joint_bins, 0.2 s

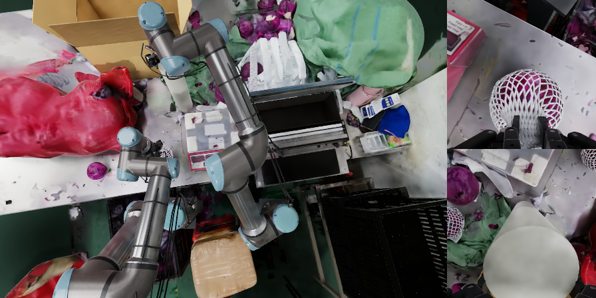R joints 120 -46 21 -79 -89 -2, 637 270 407, 20 12 -97, -53 85 0, 88. L joints 88 -114 135 -110 -90 -37, 295 371 157, 0 1 -100, -57 82 1, 26. Camera 91 30 1216, 21 0 -98, 1 -100 0

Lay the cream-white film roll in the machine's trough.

128 128 124 132 128 128 139 128 128 128 128 128 128 0
